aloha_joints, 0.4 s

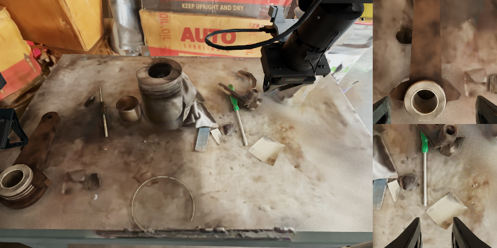R joints -1 88 78 -62 -2 -4, 338 -230 175, 32 2 -95, 5 -100 -1, 29. L joints 18 67 53 -58 6 16, 241 286 138, 34 -1 -94, 1 -100 1, 75. Camera 1 -37 463, 64 -3 -77, -3 -100 1
[0.306, 1.173, 0.931, -1.004, 0.112, 0.277, 0.76, -0.013, 1.532, 1.362, -1.081, -0.030, -0.061, 0.30]

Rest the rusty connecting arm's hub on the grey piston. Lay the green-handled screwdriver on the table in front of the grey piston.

[0.350, 1.191, 0.713, -0.731, 0.138, 0.345, 0.76, 0.066, 1.787, 1.330, -0.858, 0.001, 0.029, 0.29]
